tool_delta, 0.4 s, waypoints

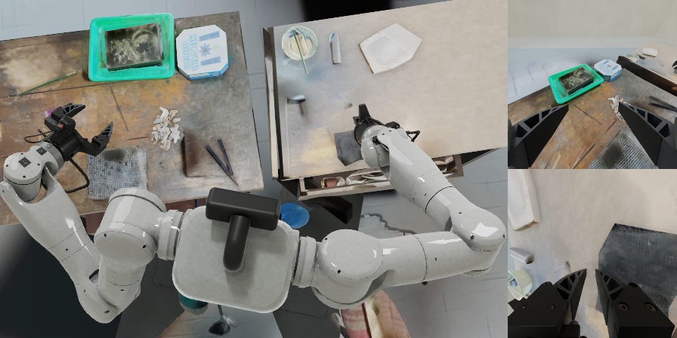R 277 1680 387, -11 90 43, 22 45 -87, 16. L -388 1509 369, 45 58 68, 84 -2 -53, 90. Camera 1691, 0 99 16, 100 0 0

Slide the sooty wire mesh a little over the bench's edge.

R500535481500500500499
